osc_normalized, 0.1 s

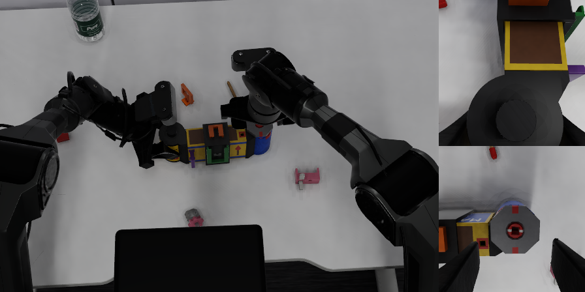R 366 -84 121, 23 0 -97, 5 -100 1, 58. L 370 79 41, 2 -61 -79, -100 -4 0, 49. Camera -193 17 1144, 45 -2 -89, -5 -100 0

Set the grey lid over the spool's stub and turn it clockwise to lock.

[0.000, 0.000, 0.000, 0.000, 0.000, 0.000, -0.16, 0.000, 0.000, 0.000, 0.000, 0.000, 0.000, 0.26]
